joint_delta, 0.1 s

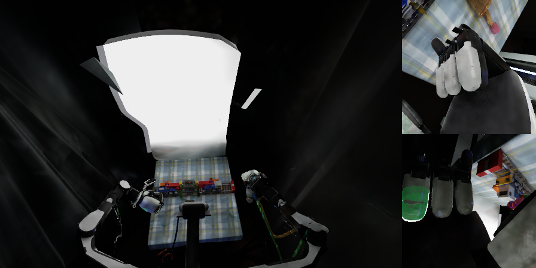R joints -20 -45 65 -21 -26 -35, 434 -296 79, -26 49 -84, -95 2 30, 90, tips 47 137 67, 57 20 76, 27 85 -6, 44 78 -15, 57 75 -29. L joints 36 -61 93 107 -83 67, 438 224 56, 36 1 -93, -61 -76 -24, 53, tips 36 -112 74, 41 -36 82, 19 -77 4, 34 -75 -9, 48 -74 -22. Camera -47 -45 1183, 64 0 -77, -3 -100 -3

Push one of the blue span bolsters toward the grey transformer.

R500500500500500500505t500500500i500500500m500500500 L507453587514454531507t500500500i500500500
